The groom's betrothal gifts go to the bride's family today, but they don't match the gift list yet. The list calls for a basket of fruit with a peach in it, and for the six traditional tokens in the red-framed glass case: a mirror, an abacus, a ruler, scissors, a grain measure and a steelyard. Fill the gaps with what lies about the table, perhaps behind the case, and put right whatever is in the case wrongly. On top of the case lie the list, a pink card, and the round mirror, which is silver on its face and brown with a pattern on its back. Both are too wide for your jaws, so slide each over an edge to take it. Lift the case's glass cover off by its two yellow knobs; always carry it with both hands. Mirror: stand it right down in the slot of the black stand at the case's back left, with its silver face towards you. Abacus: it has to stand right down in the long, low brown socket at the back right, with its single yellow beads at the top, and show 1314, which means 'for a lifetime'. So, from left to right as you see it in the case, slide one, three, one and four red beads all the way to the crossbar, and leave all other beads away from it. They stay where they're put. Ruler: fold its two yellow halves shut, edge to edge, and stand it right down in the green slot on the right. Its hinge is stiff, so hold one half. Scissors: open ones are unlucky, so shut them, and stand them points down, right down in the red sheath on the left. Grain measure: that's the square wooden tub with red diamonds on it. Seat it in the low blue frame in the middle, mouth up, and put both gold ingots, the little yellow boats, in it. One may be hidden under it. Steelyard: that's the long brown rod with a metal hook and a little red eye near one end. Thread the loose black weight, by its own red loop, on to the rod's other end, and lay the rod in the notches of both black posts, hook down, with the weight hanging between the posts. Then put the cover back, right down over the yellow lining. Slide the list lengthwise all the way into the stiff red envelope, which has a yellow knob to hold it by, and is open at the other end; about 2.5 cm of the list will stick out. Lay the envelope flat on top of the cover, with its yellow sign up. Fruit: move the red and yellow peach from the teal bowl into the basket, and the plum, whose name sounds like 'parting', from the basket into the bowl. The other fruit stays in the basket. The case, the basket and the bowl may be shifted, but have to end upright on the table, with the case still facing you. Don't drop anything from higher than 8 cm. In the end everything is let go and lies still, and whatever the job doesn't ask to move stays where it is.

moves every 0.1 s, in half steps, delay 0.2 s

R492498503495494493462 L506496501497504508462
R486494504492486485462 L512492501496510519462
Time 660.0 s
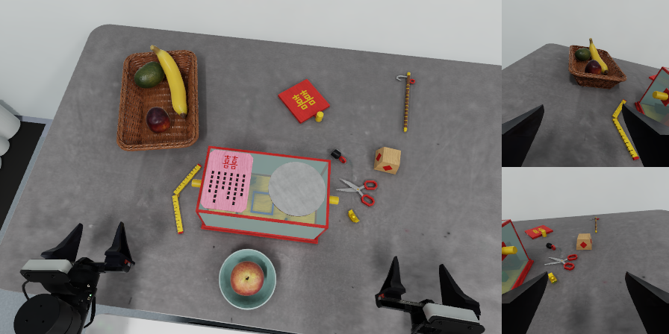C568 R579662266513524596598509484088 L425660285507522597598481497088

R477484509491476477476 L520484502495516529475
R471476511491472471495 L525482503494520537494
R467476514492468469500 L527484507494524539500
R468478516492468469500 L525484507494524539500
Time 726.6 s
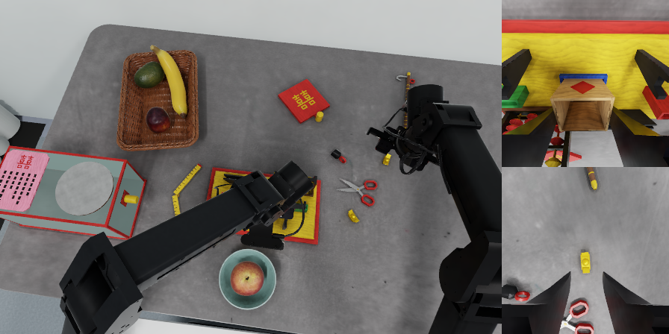C568 R586680330512597521586500450035 L506683304503594534401499513056

R503540512500488500500
R499532510502492502500
R499528510
R499528510 L497472490
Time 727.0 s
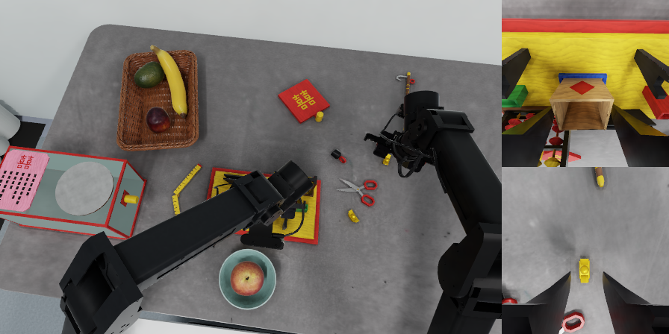C568 R587686331512597521589499455035 L506683304503594534401499513062

R501528510 L492446483500500498500
R499520506 L474432487499494494500
R498510504 L462432498499490492500
R496504502 L458452503497490494500
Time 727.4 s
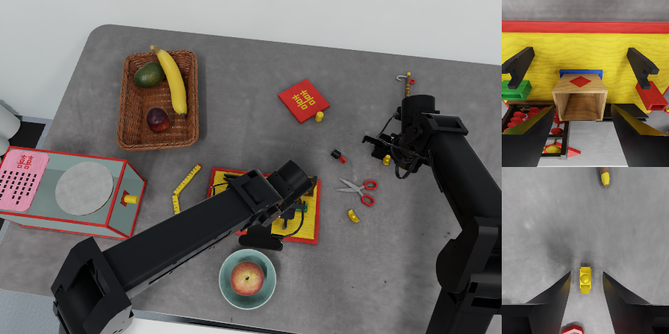C568 R587691332511597522590500457035 L505677303504594535401500513062

R496504502500500502471 L450462506495490493500
R496504502500500502471 L442464507495488491500
R496504502500500502485 L435458512497486488500
R498504502500500502494 L458470505499490490500
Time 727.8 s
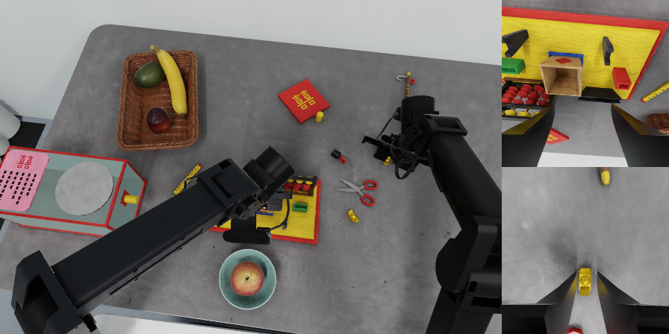C568 R587691332511597522590500457022 L498668304506594535400504507062

R498504502500500502494 L458474501497492490500
R498504502500500500494 L450472500497490488500
L436462503498486486500
L458472501499492490500
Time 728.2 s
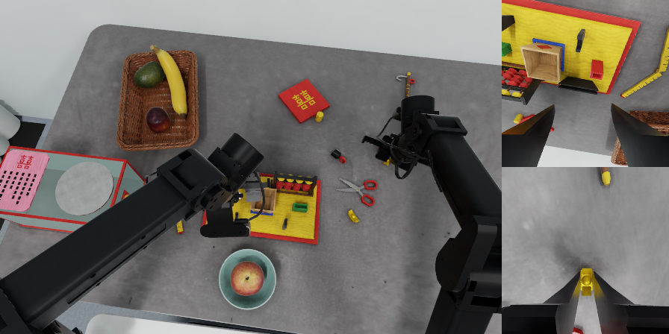C568 R587691332511597523590500457013 L486662306509594534401510497062

L457474495499492490500
L447474490499490488500
L435464491502486486500
L457474493501492490500
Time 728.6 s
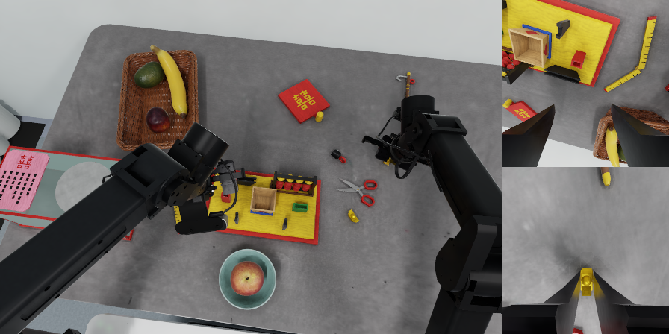C568 R587691333511597523590500457013 L475656306512593534402517489062

L458476489501492490500
L448476482500490486500
L435468479504486483500
L458476485503492490500
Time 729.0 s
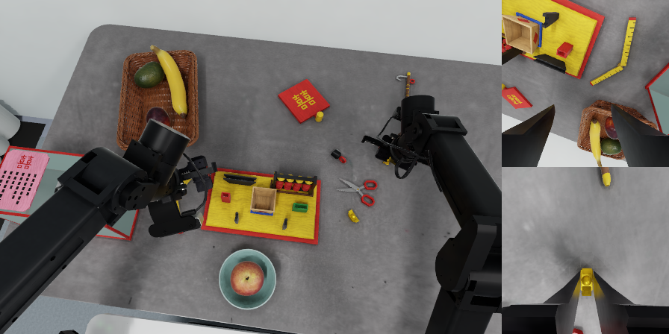C568 R587691333511597523590500457013 L465651305516592536405524481062

R498486498 L461480480503492490500
R496468498 L450482472504488485500
R494456497 L438474467506484483500
R498458498 L461480478505492487500
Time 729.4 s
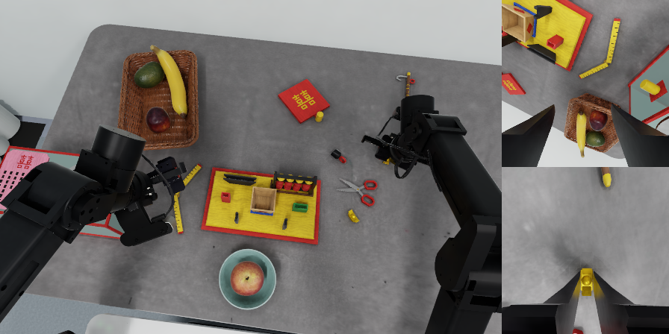C568 R587691333511597523590500457013 L456648302518590539408530475062

R485456496500498502490 L465486474505492487500
R473448497500496502490 L455488461506488485500
R462438498500496504490 L444482454510484485500
R473450497 L466484470509490489500
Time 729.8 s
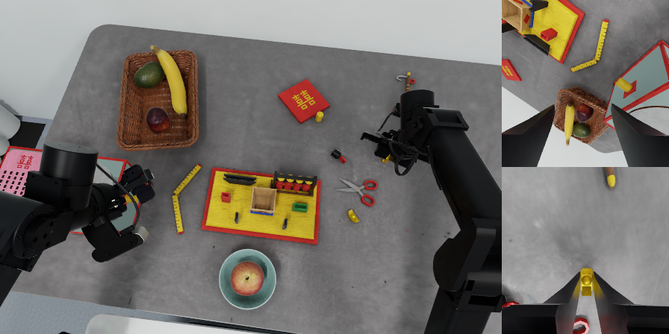C568 R585687333509597521591501458013 L444645296522587545414539466062

R463458492500496502490 L476492471507492489500
R448460490498494504490 L472496467509488487500
R428454490499492506490 L465492460511486487500
R455462493 L483492474509492491500
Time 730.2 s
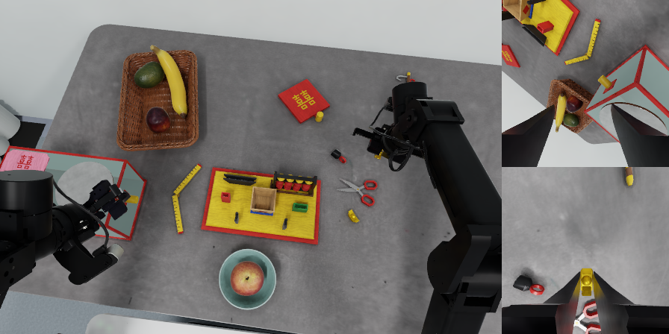C568 R579682333507598521592502460013 L437643290523583550420545461062

R458464489498498502490 L492496481507496493500
R452460487498498502490 L492498483507496493500
R432458484498494504490 L490496481507494493500
R456470485498496504490 L497496488505498495500
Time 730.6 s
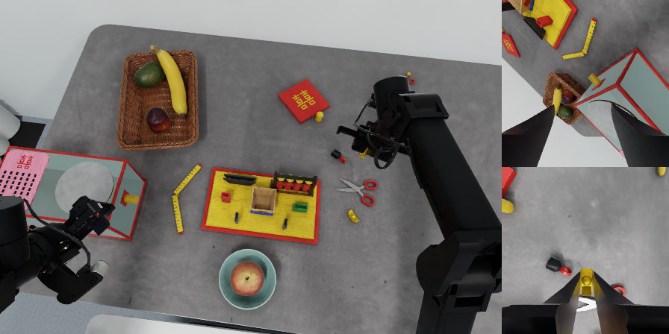C568 R566677332502598519593505465013 L432643284523579556426552457062

R462468484496496504490 L501496494
R456462483498496502490 L504496498
R433462478496494504490 L504494500
R453474479496496502490 L504494500
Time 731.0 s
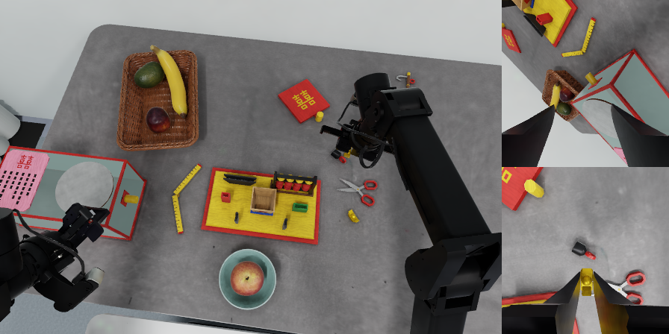C568 R557674330499598518594507468013 L430643282523578558428554457062

R461474478496496502490 L504496500
R457474475494496503490 L502496500
R436468469495494505490
R429470464495492505490
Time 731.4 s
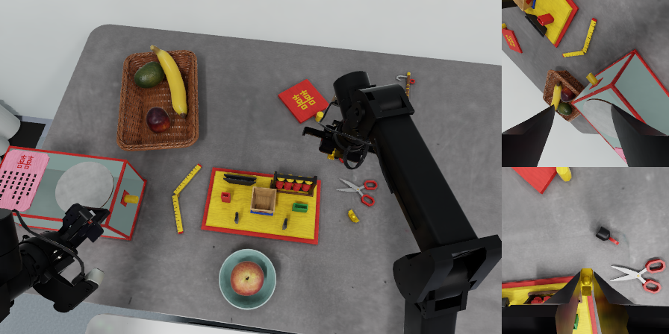C568 R546671327496599516595509472013 L431643282524577559428555457062

R437472461494494503490
R439474463492494503490
R439474459492494503490
R442476454492494503490
